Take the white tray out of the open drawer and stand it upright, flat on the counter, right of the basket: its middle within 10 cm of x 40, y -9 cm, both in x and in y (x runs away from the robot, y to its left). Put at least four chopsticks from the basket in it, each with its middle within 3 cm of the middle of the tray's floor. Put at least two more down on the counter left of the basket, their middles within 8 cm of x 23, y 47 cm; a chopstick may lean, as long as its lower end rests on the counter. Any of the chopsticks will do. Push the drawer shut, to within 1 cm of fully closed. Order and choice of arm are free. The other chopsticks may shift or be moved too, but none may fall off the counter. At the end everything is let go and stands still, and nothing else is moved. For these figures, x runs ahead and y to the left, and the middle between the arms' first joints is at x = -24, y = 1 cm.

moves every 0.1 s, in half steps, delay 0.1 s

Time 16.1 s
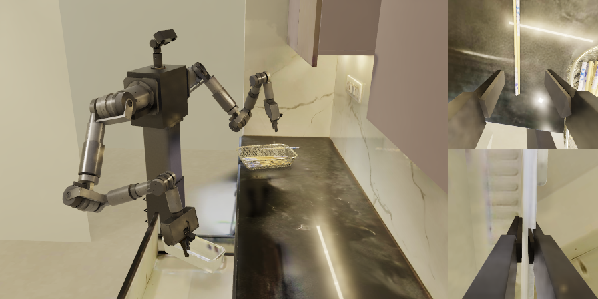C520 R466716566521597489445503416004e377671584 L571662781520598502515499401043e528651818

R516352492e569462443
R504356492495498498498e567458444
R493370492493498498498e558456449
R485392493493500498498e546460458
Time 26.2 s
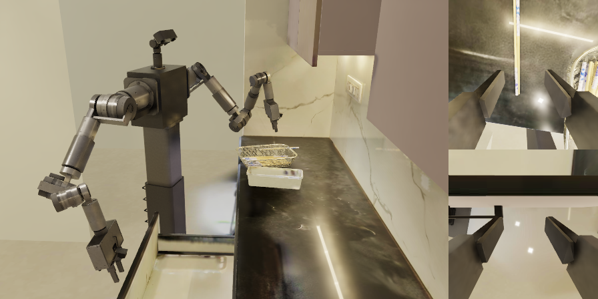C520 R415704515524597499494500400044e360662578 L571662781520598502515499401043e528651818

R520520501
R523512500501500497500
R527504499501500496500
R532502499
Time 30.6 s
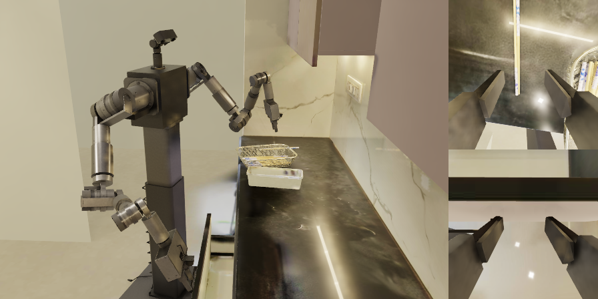C520 R473708512544590498495500400044e398665576 L571662781520598502515499401043e528651818

R530500500499500496500
R532498499
R530500500501500497500
R532498499501500496500
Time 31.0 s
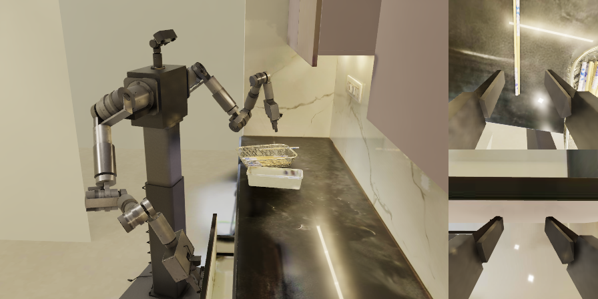C520 R480708512547588497495500400044e402665577 L571662781520598502515499401043e528651818

R523498500
R522500501
R527500499501500497500
R532498499
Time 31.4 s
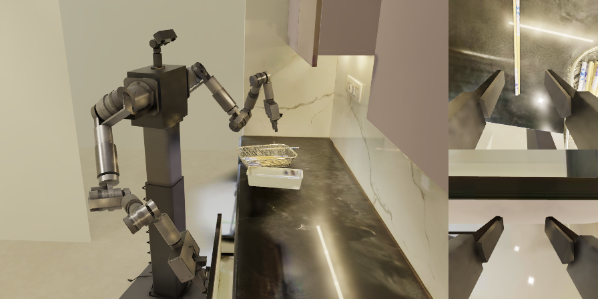C520 R485709511548588497495500400044e405664577 L571662781520598502515499401043e528651818

R530498500501500496500
R532498499
R532500499499500496500
R532498499
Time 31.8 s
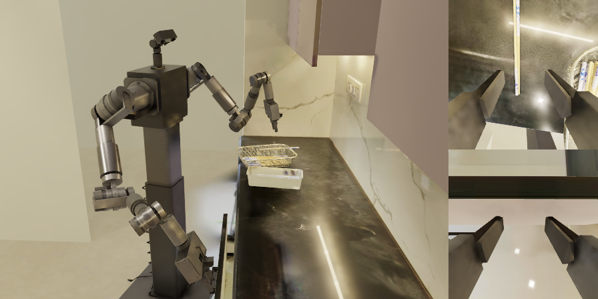C520 R491709511550586497495500400044e409663577 L571662781520598502515499401043e528651818

R522498501501500497500
R523498500
R527500499
R532498499
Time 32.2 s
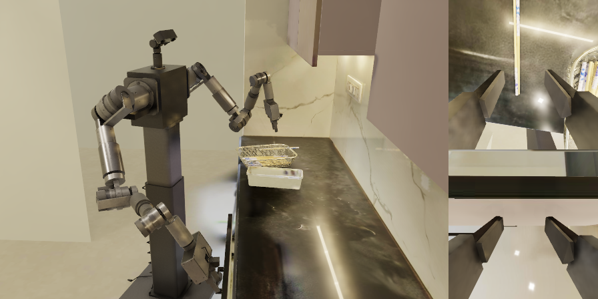C520 R496709511552586498495500400044e413662577 L571662781520598502515499401043e528651818

R530498500
R530498500
R532498499
R532498499
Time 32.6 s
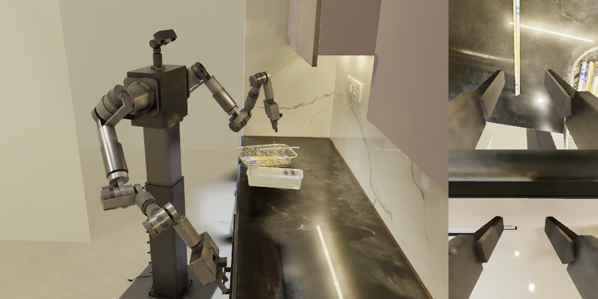C520 R502709510552586498495500400044e417660576 L571662781520598502515499401043e528651818

R523496500
R501490502
R484486502
R477486500
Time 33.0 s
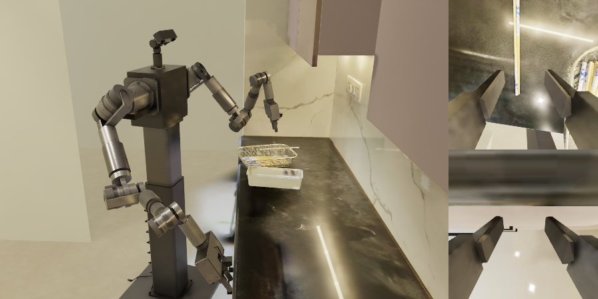C520 R505708511552586498495501400044e419658576 L571662781520598502515499401043e528651818

R475488501
R477484500
R478480499
R480480499
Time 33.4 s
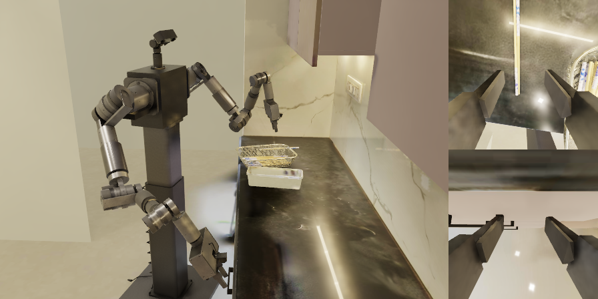C520 R501705512552586498495501400044e417660576 L571662781520598502515499401043e528651818

R480478499
R480478499
R480478499
R485486499
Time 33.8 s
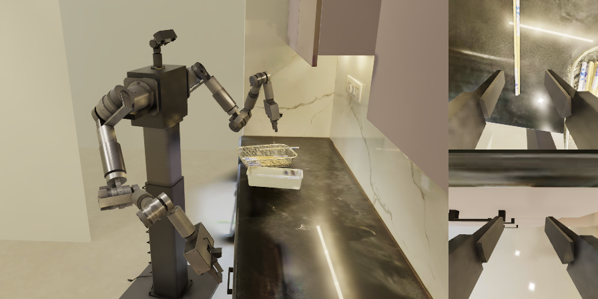C520 R496700512552586498495501400044e414660575 L571662781520598502515499401043e528651818

R493494498
hold
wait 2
L500496487e505496496
L500488458500500494500e516482490
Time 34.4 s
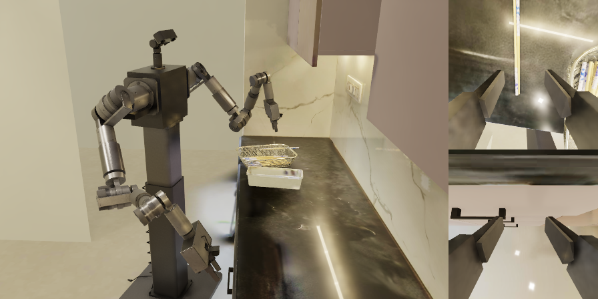C520 R495699511552586498495501400044e413660575 L571662781520598502515499401043e528651818

L496480425502500487500e528466483
L488478409503502486500e535454479
L481482411505504485500e534450477
L481488428504502488500e529456479
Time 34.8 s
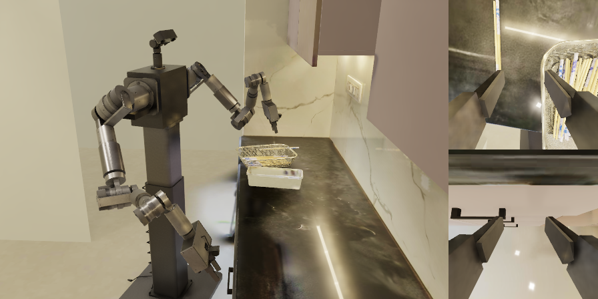C520 R495699511552586498495501400044e413660575 L568659766528596504516499401043e533644815

L486494456504502492500e518470485
L494496483e508486493
L499498496
hold
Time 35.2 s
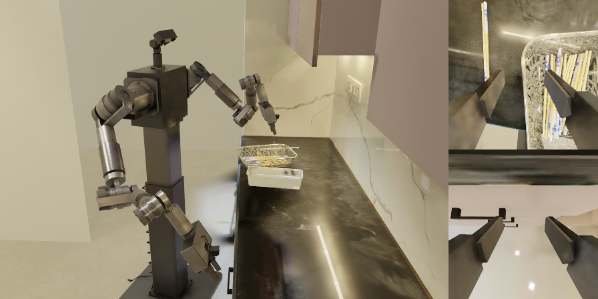C520 R495699511552586498495501400044e413660575 L566658758532595505515500401043e537639812

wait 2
L498512488e494510489
L493540462503498497500e479530465
L480570433507500495500e459554434
L464588411509502495500e442566415
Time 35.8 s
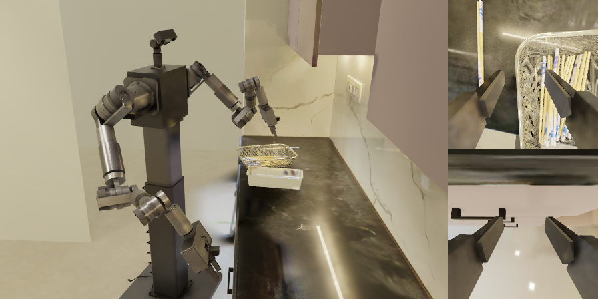C520 R495699511552586498495501400044e413660575 L566663753535594507516502401043e534642807

L453586404508502493500e432566412
L452568415507504491500e434554424
L464542443504504494500e454534451
L480518475e480514480
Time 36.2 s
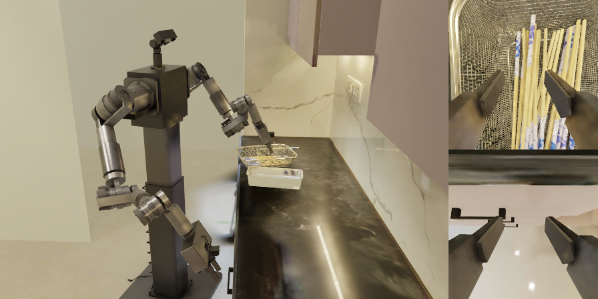C520 R495699511552586498495501400044e413660575 L559678737541591512515506401043e523653793

L494504496
hold
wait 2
L501518497e498506507
L502550495e493514517
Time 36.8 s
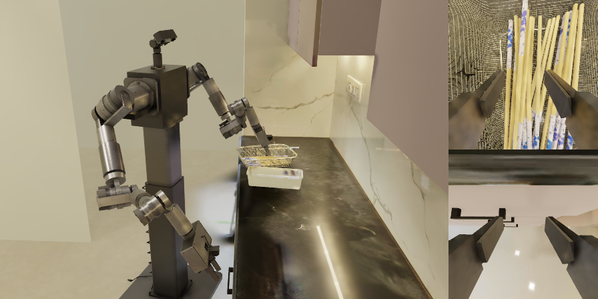C520 R495699511552586498495501400044e413660575 L557680734541590512515506401043e521655791

L501558497e493516522
L499532503e496510512
L499508503
hold
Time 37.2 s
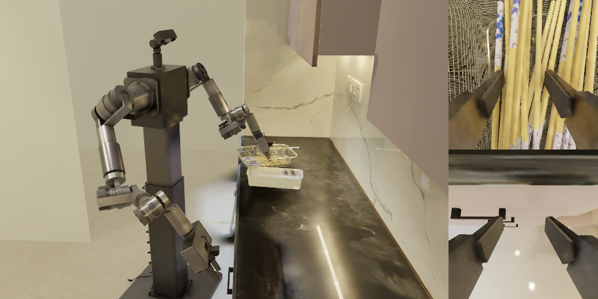C520 R495699511552586498495501400044e413660575 L558687734541590512515506401043e520657793

hold
hold
L500500500500500500460
L500500500500500500460
L501500502500500500477
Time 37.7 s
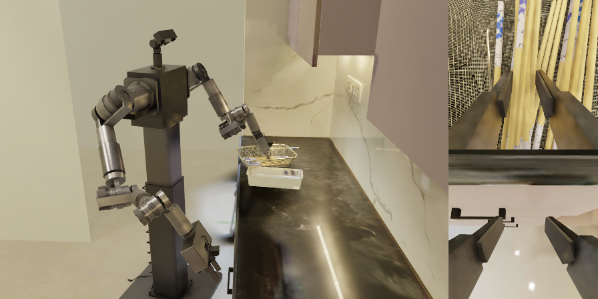C520 R495699511552586498495501400044e413660575 L558687734541590512515506401019e520657793

L500500500500500500487
L500500500500500500487
L500500500500500500487
hold
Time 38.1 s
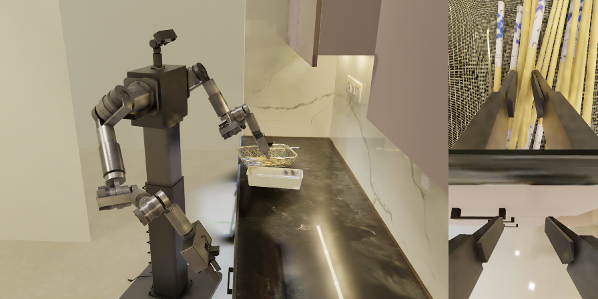C520 R495699511552586498495501400044e413660575 L558687734541590512515506401014e520657793

hold
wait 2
L502466495e514480486
L507392483e545432458
L507332472e565390438
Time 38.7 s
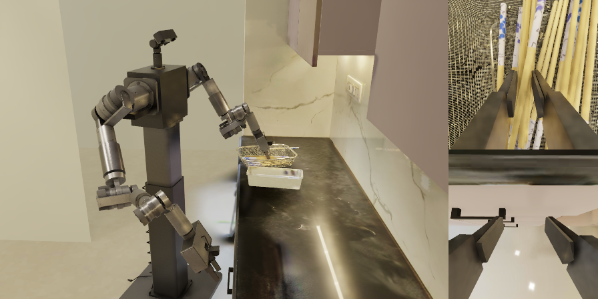C520 R495699511552586498495501400044e413660575 L557683734540591513515508401015e522654791

L508346474e553398447
L505422485e525448474
L502480495
hold
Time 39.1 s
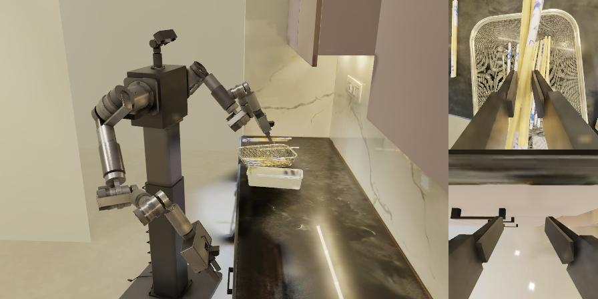C520 R495699511552586498495501400044e413660575 L558660730541590511515506401015e530639783

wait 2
L503502490e501498496
L509506461496504501490e499490485
L515512422492510503490e496482472
L520516391490514502490e495474457
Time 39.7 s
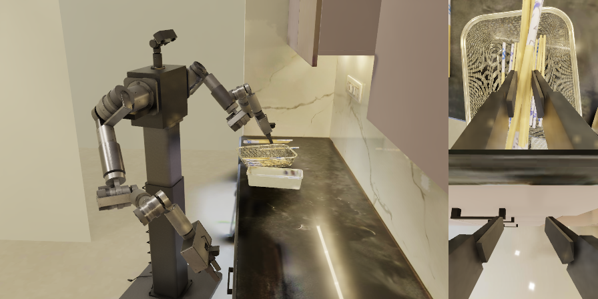C520 R495699511552586498495501400044e413660575 L559661724540591509513504401015e530638781

L525520368488516502490e492468448
L527520356485518501490e490460442
L527516352485520499490e486456439
L529514358487518498490e484454438
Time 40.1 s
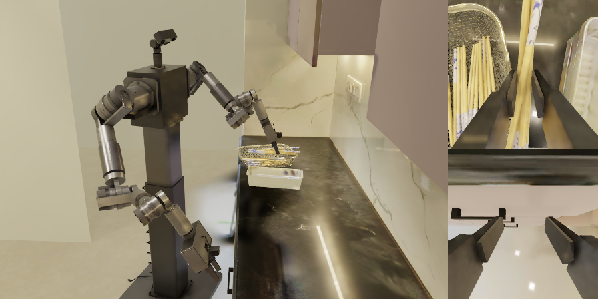C520 R495699511552586498495501400044e413660575 L565666696540592495500494400015e528631771

L527510369486516497490e481454441
L524506385486516497490e482458449
L520504408490514495490e483464457
L514500433492510496490e486472467
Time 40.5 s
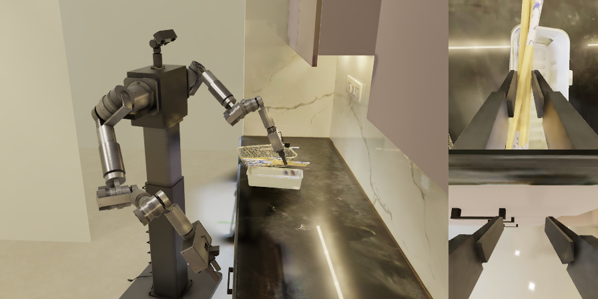C520 R495699511552586498495501400044e413660575 L571669670540589480487484402015e525623761

L507498459495506498490e491482480
L503498484e495492491
hold
hold
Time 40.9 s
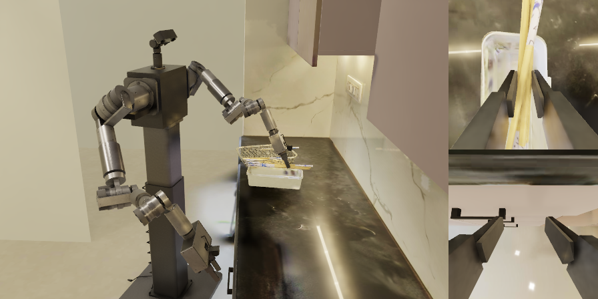C520 R495699511552586498495501400044e413660575 L572669663541588476483482403015e523620757

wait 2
L498506501501500497490e496508499
L492520501501502491490e487532500
L481532500501502485490e476560504
L469544503500502483490e462582507
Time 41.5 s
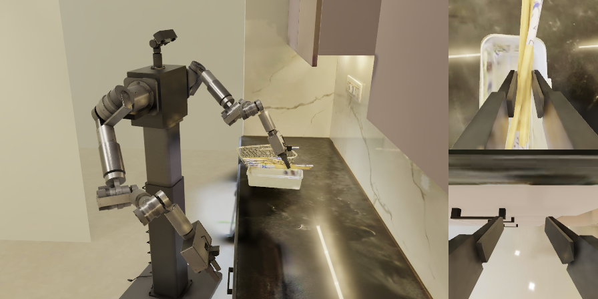C520 R495699511552586498495501400044e413660575 L573669663544586476482482403015e522622757

L458542502497502480490e450594509
L450536503495502481490e445596513
L449528506494500483490e443584514
L458518509493498488490e451566511
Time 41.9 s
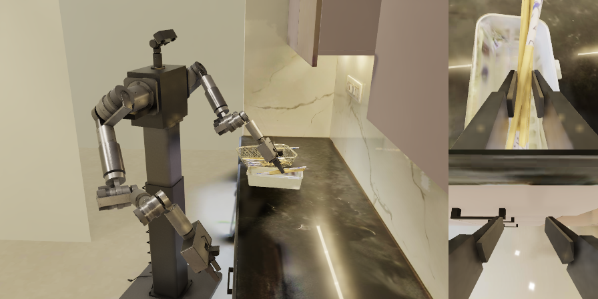C520 R495699511552586498495501400044e413660575 L566676664559577474478484404015e512641759

L472512506495498493490e467542510
L486508503e486516503
L496504499
hold
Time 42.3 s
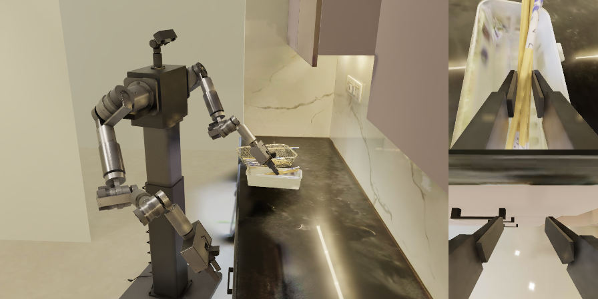C520 R495699511552586498495501400044e413660575 L561678665562573473478483404015e506649760

hold
hold
L500506500501500504490e506496500
L504524499503502514490e518482498
L509536497504502524490e531466497
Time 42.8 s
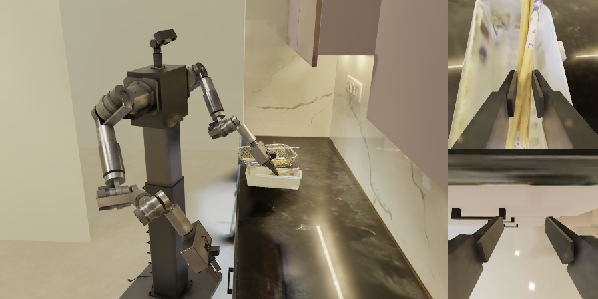C520 R495699511552586498495501400044e413660575 L560680664560575473478482404015e507648760

L513538502506500528490e537456495
L512528504505498526490e532456495
L508514504502498516490e522470496
L507500502500498506490e510486498
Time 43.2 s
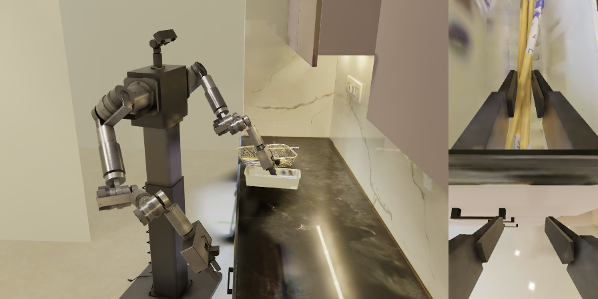C520 R495699511552586498495501400044e413660575 L561687664545586475481482403014e513641760

L503500501
hold
hold
hold
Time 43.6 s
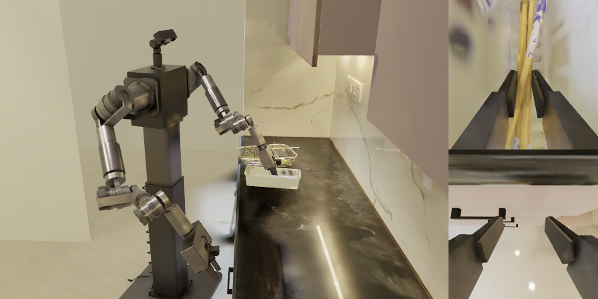C520 R495699511552586498495501400044e413660575 L562687665543587476482482403014e514639760

hold
L500498500500500500514
L500498500500500500512
L500500500500500500505
hold
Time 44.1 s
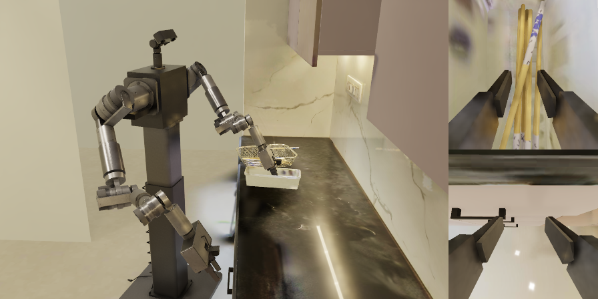C520 R495699511552586498495501400044e413660575 L562687665543587476482482403027e514639759

hold
hold
hold
L496464506501498502500e513484500
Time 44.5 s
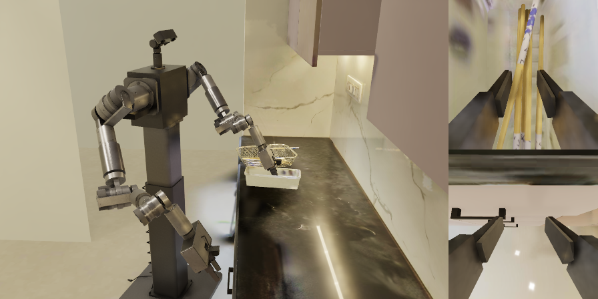C520 R495699511552586498495501400044e413660575 L562687665543587476482482403027e514639759

L479388518500498506500e537450502
L465330532500500506500e553424504
L470354530499504503500e544432505
L490428512e521468505
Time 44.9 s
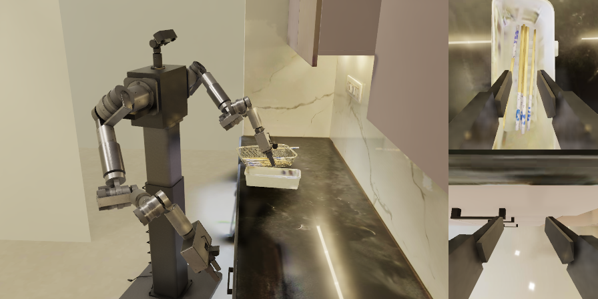C520 R495699511552586498495501400044e413660575 L555665669539589476484481403027e520630759

L501484504
hold
hold
hold
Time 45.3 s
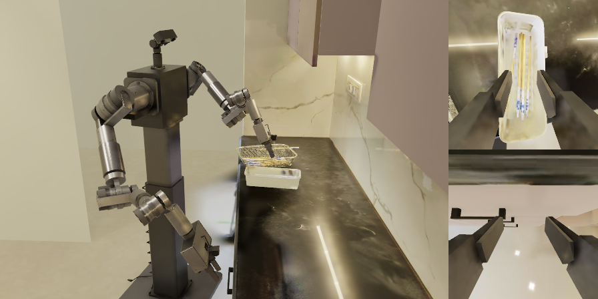C520 R495699511552586498495501400044e413660575 L555659670539589475483481403027e523627760

hold
hold
hold
hold
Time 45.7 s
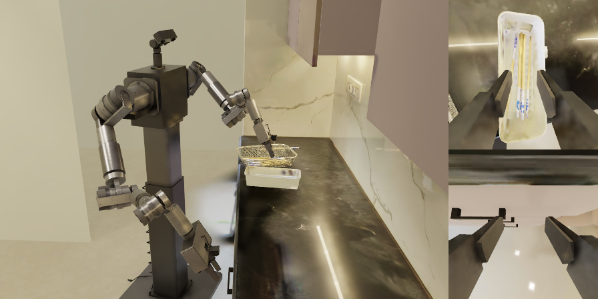C520 R495699511552586498495501400044e413660575 L555659670539589475483481403027e523627760

hold
hold
hold
hold
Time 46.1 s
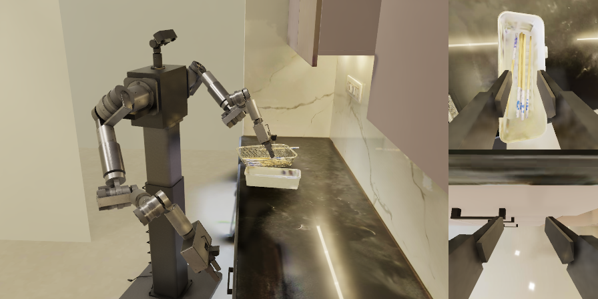C520 R495699511552586498495501400044e413660575 L555659670539589476483481403027e523627760

hold
hold
hold
hold
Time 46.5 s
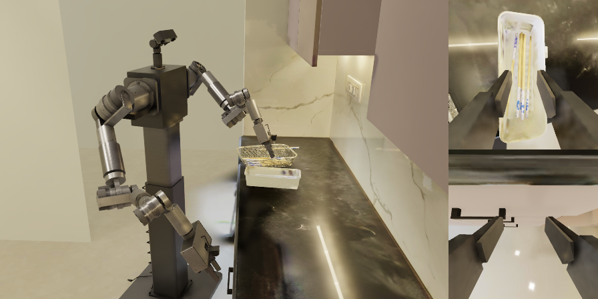C520 R495699511552586498495501400044e413660575 L555659670539589476483481403027e523627760

done
